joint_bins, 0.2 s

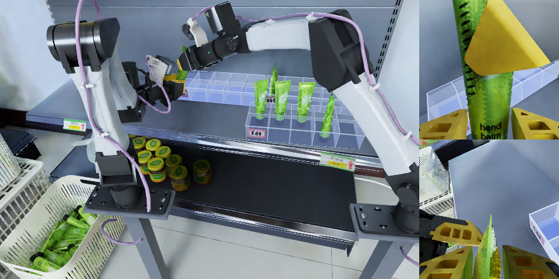R joints 49 138 122 -13 -22 6, 386 238 629, 25 86 -45, 88 -39 -26, 19. L joints 10 97 19 71 44 17, 369 257 584, 82 -56 -8, -57 -80 -21, 31. Camera -416 1 1016, 75 17 -64, 16 -98 -8

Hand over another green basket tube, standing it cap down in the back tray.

128 128 128 129 125 128 0 128 128 128 128 128 128 126
